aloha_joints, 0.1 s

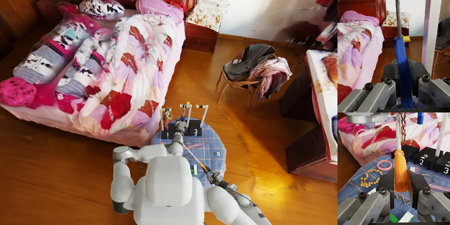R joints 31 -44 -120 124 41 31 -28, 230 -224 233, 73 63 -25, 64 -76 -5, 18. L joints 11 -72 56 -98 -58 0 -68, 601 -92 278, 97 -19 -17, -19 -98 0, 10. Camera -100 -13 1442, 53 2 -84, 2 -100 -1
[0.200, -1.265, 0.980, -1.718, -1.005, -0.003, -1.191, 0.10, 0.540, -0.763, -2.093, 2.172, 0.724, 0.545, -0.493, 0.18]

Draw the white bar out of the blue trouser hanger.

[0.202, -1.265, 0.981, -1.719, -1.003, -0.005, -1.193, 0.33, 0.540, -0.763, -2.093, 2.172, 0.724, 0.545, -0.493, 0.00]
